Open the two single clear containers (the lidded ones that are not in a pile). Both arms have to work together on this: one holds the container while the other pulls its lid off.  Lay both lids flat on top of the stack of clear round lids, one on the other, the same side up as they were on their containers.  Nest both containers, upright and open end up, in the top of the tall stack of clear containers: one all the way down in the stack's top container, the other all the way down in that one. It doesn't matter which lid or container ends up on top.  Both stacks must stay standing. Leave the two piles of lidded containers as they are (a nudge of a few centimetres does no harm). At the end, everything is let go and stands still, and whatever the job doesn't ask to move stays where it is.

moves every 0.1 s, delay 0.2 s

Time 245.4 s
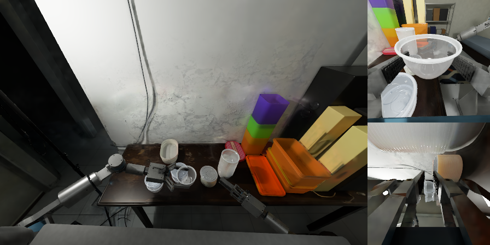C537 R552678345429497571498600502020e581641225 L508657337596526497497500400085e372627280 E500537

hold
R496502504
R492504508
R490504509
R490502510
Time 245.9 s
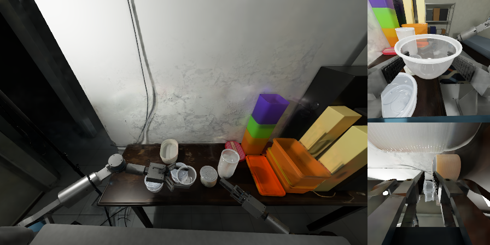C537 R551679346430498571498600501020e581641225 L508657337596526497497500400085e372627279 E500537

R492502508
R495500506
R496500505 L503495502
R496500505 L507488504
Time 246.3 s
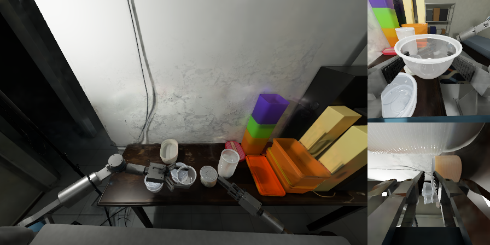C537 R549680350430498571498600501020e580642228 L508657337596526497497500400085e372627280 E500537

R498500503 L515473508
L521461512
L531457518502498499490
L539457522502496498490e524496523
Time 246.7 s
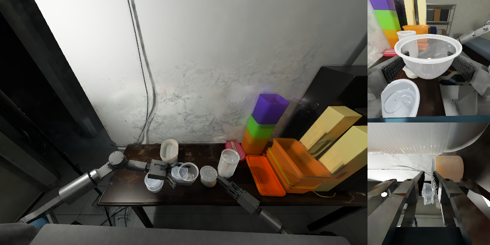C537 R548680351430498571498600501020e580642229 L513647340596527497498499400085e375625284 E500537

R504499496 L548471526502492497490e535505514
R507498493 L554485530502488496490
R512496488 L556496530502486495490
R516494485e508500483 L556499530503485495490
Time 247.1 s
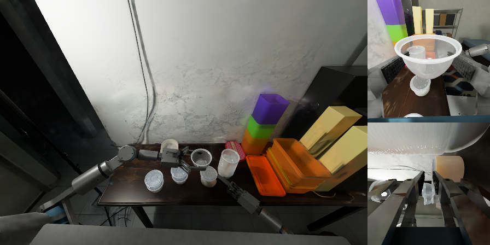C537 R548679351430497571498600502020e580642227 L533634351597522510510500401085e388626290 E500537

R519487482500501500533e508499478 L557501529502485495490
R521480480500500499533 L558500529502486495490e576517477
R520477479500500499540 L553500527502487496490e574509476
R520477480500500500536 L547499525501488496490
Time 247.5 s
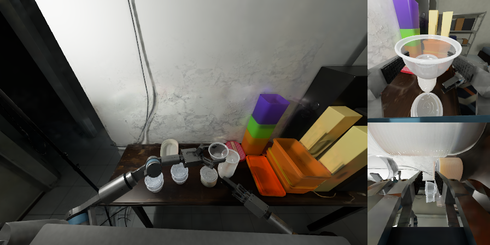C537 R556673343430497571498600502047e582641221 L557636363594515531531501405085e411631286 E500537

R514484486500500500536 L532499516501492497490
R509490492500500500522 L520498509501495498490
R504496496500500500511 L509499505501497499490
R501499499 L503500500e500499502
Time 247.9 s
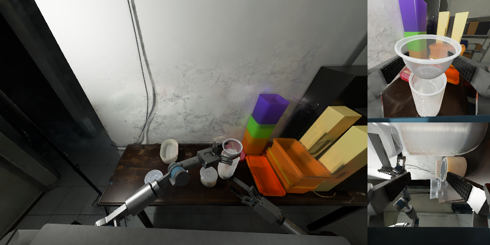C537 R561666337430497571498600502086e583640214 L571635370590511543543501410085e431632278 E500537

Le495499505
hold
hold
hold
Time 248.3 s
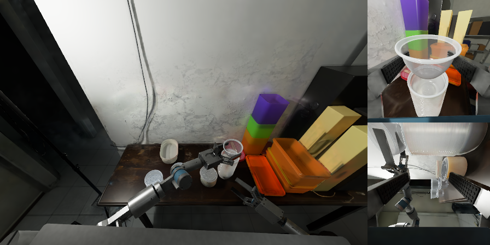C537 R561665337430497571498600502091e584640213 L572637370589511545545500411085e433632277 E500537

hold
hold
L500505500
L500510501
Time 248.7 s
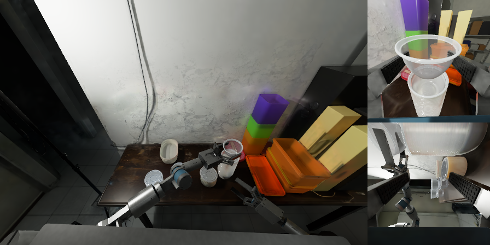C537 R561665337430497571498600502091e584640213 L572637370589511545545500411085e433632277 E500537

L500514501
L501516501
L500514501e492496512
L500510501e493497510
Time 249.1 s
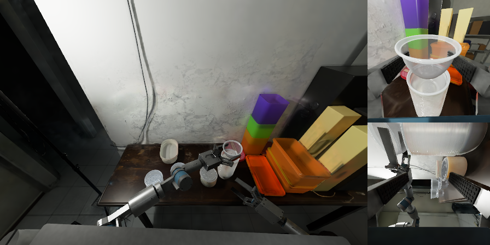C537 R561665337430497571498600502091e584640213 L572641371589511545545500411085e432632279 E500537

L500507500
L500506500
L500504500499500500508
hold
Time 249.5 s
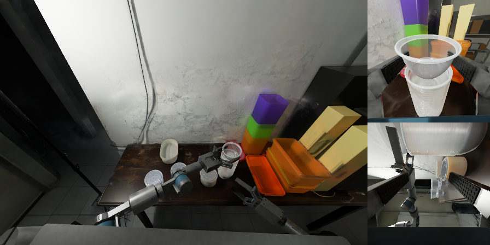C537 R561665337430497571498600502091e584640213 L572645371589511545545501411085e430631282 E500537

L499500500500500500514
hold
L500499500500500500506
L500500499
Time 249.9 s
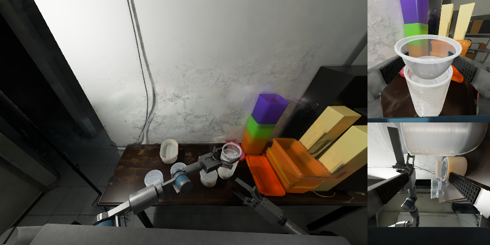C537 R561665337430497571498600502091e584640213 L572646371589511545545500411090e430631282 E500537

hold
hold
hold
hold
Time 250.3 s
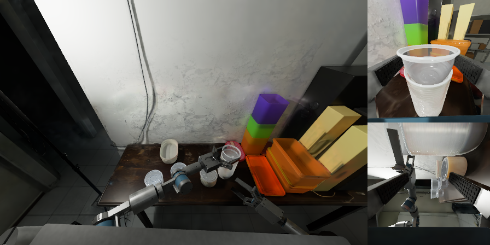C537 R561665337430497571498600502091e584640213 L572645371589511545545500411091e429631282 E500537

L495500498
L491500496
L489502494
L487501493
L486501493
L486501493
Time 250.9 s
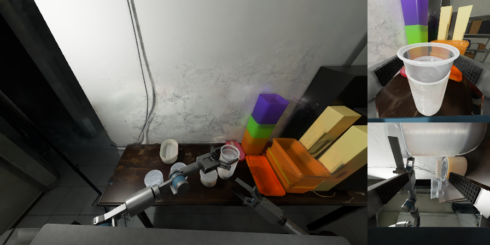C537 R561665337430497571498600502091e584640213 L568644369589510544545500411091e425633280 E500537

L481500489
L474498486
L467498482
L463498480
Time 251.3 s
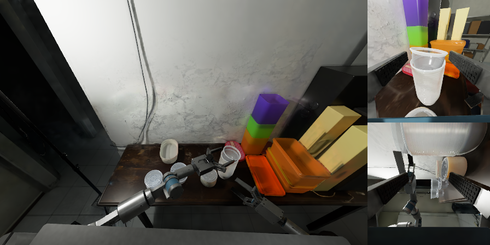C537 R561665337430497571498600502091e584640213 L561643365589510544545500411091e419637275 E500537

L460499478e460509479
L457498476
L457499478
L461500479
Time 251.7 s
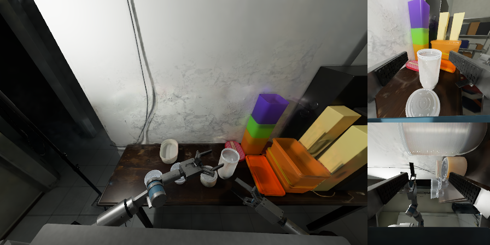C537 R561665337430497571498600502091e584640213 L542641357589510545545500411091e403641266 E500537

L473500485
L484501490
L492500496
L498501499
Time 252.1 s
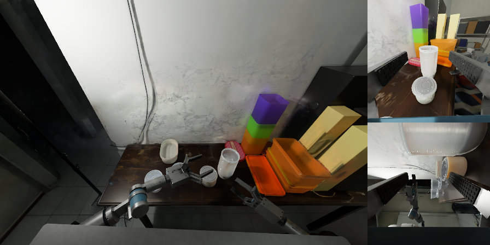C537 R561665337430497571498600502091e584640213 L531641351589511545545501411091e391641261 E500537

hold
hold
R498499499501499496500 L494499497
R496497498501498492500 L489499494
R492494495503496482500 L476498487
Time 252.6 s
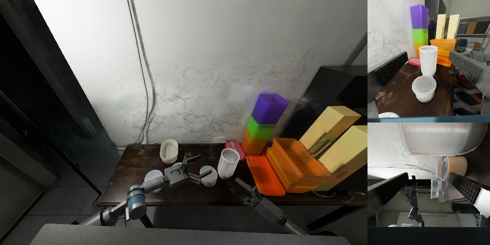C537 R561665337429498571500600503091e584640212 L529641350589511545545501411091e387641259 E500537

R488492493506493473500 L466497481
R485490492508491468500 L459498478
R484489492508490465500 L456497476
R482491495509487464500 L458497477
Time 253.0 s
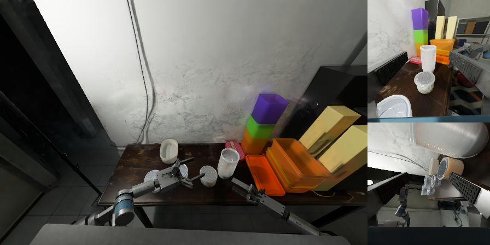C537 R558662335427516566529595509091e587639209 L518639344589510545545501411091e377639254 E500537

R481492498509484465500 L462498479e451472490
R479493503509481467500 L473499485e462475498
R479495505509479468500 L484500489503501502500
R480495508509477469500 L493500495
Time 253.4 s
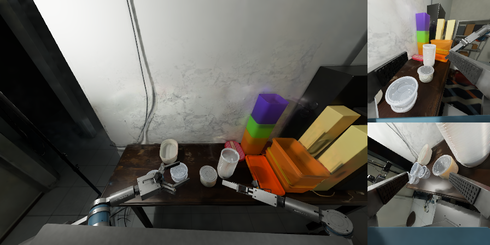C537 R548658333432551552571563532091e598641217 L500638337588511545546499411091e358630249 E500537

R480496509509476470500 L498501498
R480498513508475472500
R480500515506473473500
R481502517505471474500
